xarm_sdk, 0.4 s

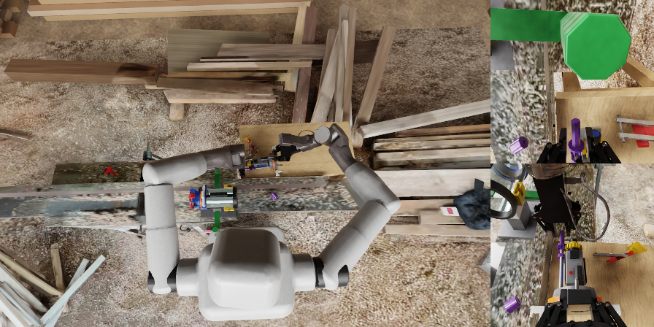R 476 -146 201, -4 72 -69, 100 6 0, 26. L 440 1 126, 9 -10 -99, 99 6 9, 23. Camera 55 -8 1349, 32 0 -95, -3 -100 -1
right.set_servo_cartesian([475.8, -145.7, 201.0, 179.8, -46.5, 93.4])
right.set_gripper_position(314)
left.set_servo_cartesian([439.9, 1.1, 126.0, 175.0, 6.3, 93.1])
left.set_gripper_position(276)

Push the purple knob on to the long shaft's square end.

right.set_servo_cartesian([475.9, -146.9, 184.0, 179.8, -46.3, 93.1])
right.set_gripper_position(0)
left.set_servo_cartesian([440.4, 5.0, 109.5, 175.9, 5.8, 93.2])
left.set_gripper_position(279)
